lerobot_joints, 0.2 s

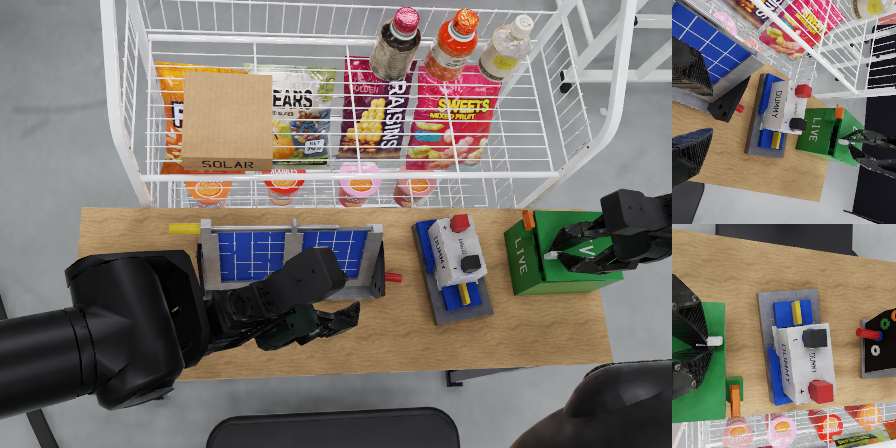R joints -43 -74 75 -111 -16 23 51, 359 -275 34, 0 38 -93, 100 1 0, 8. L joints 108 109 61 -133 54 15 4, 295 68 78, 27 -70 -67, -93 -36 1, 32. Camera 133 204 854, 31 -15 -94, -5 -99 14
{"right_j1.pos": -43.1, "right_j2.pos": -73.9, "right_j3.pos": 74.5, "right_j4.pos": -110.7, "right_j5.pos": -15.8, "right_j6.pos": 22.7, "right_j7.pos": 50.6, "right_grip.pos": 9, "left_j1.pos": 107.6, "left_j2.pos": 108.5, "left_j3.pos": 61.0, "left_j4.pos": -133.5, "left_j5.pos": 54.4, "left_j6.pos": 15.1, "left_j7.pos": 3.7, "left_grip.pos": 36}

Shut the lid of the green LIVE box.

{"right_j1.pos": -39.6, "right_j2.pos": -72.3, "right_j3.pos": 71.2, "right_j4.pos": -110.9, "right_j5.pos": -13.9, "right_j6.pos": 24.7, "right_j7.pos": 50.8, "right_grip.pos": 5, "left_j1.pos": 107.6, "left_j2.pos": 108.5, "left_j3.pos": 61.0, "left_j4.pos": -133.5, "left_j5.pos": 54.4, "left_j6.pos": 15.1, "left_j7.pos": 3.7, "left_grip.pos": 36}
